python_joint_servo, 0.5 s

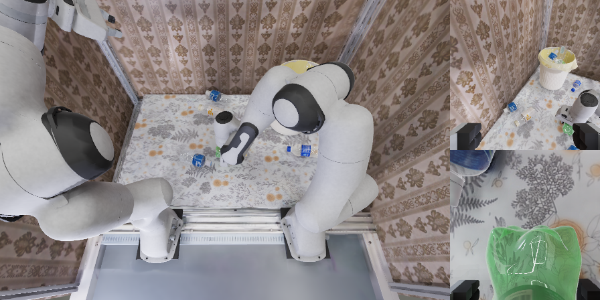R joints 27 26 14 -139 -22 164 19, 338 24 35, -1 0 -100, 100 -7 -1, 76. L joints 17 -20 5 -112 -47 95 133, 478 355 600, 34 -66 -66, -89 -46 1, 77. Camera -169 6 952, 49 2 -87, 0 -100 -3
right.servo_j([0.463, 0.461, 0.243, -2.432, -0.383, 2.857, 0.333])
right.gripper.move(0.076)
left.servo_j([0.305, -0.343, 0.089, -1.951, -0.816, 1.663, 2.321])
left.gripper.move(0.077)

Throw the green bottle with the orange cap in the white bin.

right.servo_j([0.470, 0.476, 0.236, -2.417, -0.385, 2.858, 0.344])
right.gripper.move(0.071)
left.gripper.move(0.078)
